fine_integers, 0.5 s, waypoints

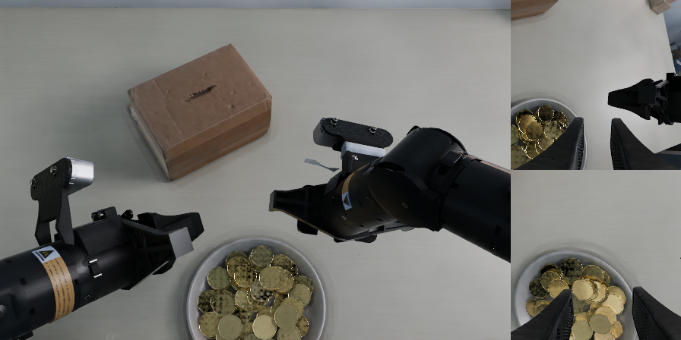R 205 -85 145, 18 21 -96, -4 -98 -22, 42. L 157 72 244, 55 -60 -58, -10 -74 67, 18. Camera 4 -8 663, 47 2 -88, 3 -100 0
20509,-8520,14542,-29149,858,-2525,4164,15658,7181,24362,22899,1579,7441,1832

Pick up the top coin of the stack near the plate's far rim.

18057,-2712,8879,-31038,1622,476,4075,15645,6769,24588,22869,1547,7407,1819
